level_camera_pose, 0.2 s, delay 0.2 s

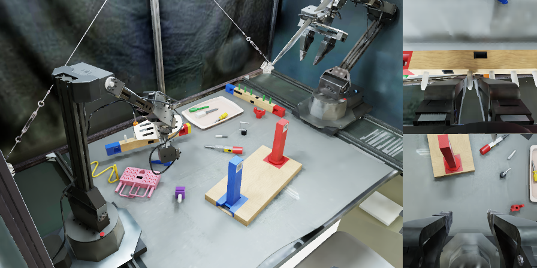R 336 453 989, -35 90 -27, -62 0 78, 40. L -159 677 919, -29 70 65, -91 0 -41, 8. Camera 755, 0 60 80, 100 0 0
R584613497465590473438500578040 L460669480471570565409500459008

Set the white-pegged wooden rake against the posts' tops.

R584613497466590473438500578040 L460672479472571565408500460000
